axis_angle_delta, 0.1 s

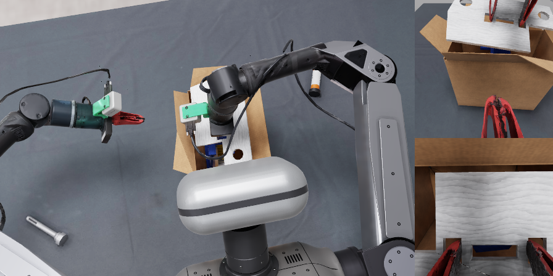R 407 -46 254, 14 3 -99, 98 -12 13, 54. L 450 141 256, -11 -92 -38, -99 11 1, 0. Camera -26 80 1287, 36 -8 -93, -22 -98 0

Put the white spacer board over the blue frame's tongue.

right position: 0.1 -0.5 -0.5; rotation: -0.11 0.34 0.93 0.4; gripper: 1.3
left position: 0.0 0.0 0.0
